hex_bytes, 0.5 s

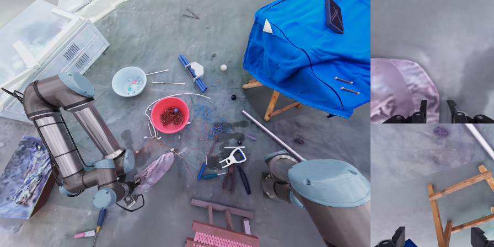R 769 458 210, 1 87 49, -100 -2 6, 88. L -346 849 -145, 0 100 0, -77 0 -64, 30. Camera 870, -4 96 29, 100 4 0

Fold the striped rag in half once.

8008008008008008000007F88017FF7FC80A7FFFFA
